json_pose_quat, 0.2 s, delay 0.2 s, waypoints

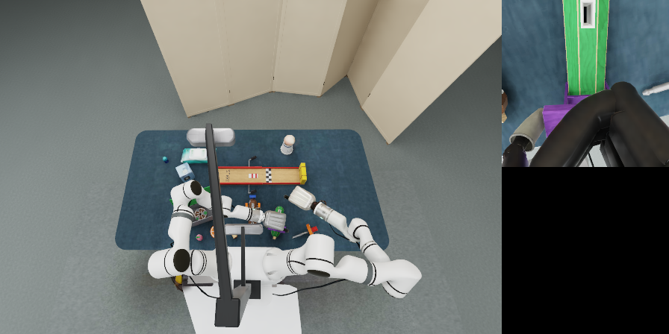R 279 -227 170, -1 21 -98, 56 81 17, 56, tips -20 88 128, -33 140 146, -32 80 87, -42 81 67, -56 83 55. L 175 -136 77, -14 -7 -99, -25 -96 10, 87, tips -1 78 136, 9 158 144, 18 80 84, 35 78 77, 50 82 63. Camera -43 -29 1260, 43 1 -90, -2 -100 -2
{"right": {"position": [0.279, -0.227, 0.170], "rotation": [0.037, -0.290, -0.951, -0.100], "gripper": 0.056, "thumb": [-0.020, 0.088, 0.128], "index": [-0.033, 0.140, 0.146], "middle": [-0.032, 0.080, 0.087], "ring": [-0.042, 0.081, 0.067], "little": [-0.056, 0.083, 0.055]}, "left": {"position": [0.175, -0.136, 0.077], "rotation": [0.042, 0.988, -0.130, -0.068], "gripper": 0.087, "thumb": [-0.001, 0.078, 0.136], "index": [0.009, 0.158, 0.144], "middle": [0.018, 0.080, 0.084], "ring": [0.035, 0.078, 0.077], "little": [0.050, 0.082, 0.063]}}

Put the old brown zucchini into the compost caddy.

{"right": {"rotation": [0.036, -0.289, -0.951, -0.100], "gripper": 0.062, "thumb": [-0.020, 0.089, 0.127], "index": [-0.033, 0.139, 0.146]}, "left": {"position": [0.175, -0.135, 0.074], "rotation": [0.036, 0.988, -0.135, -0.066], "gripper": 0.070}}
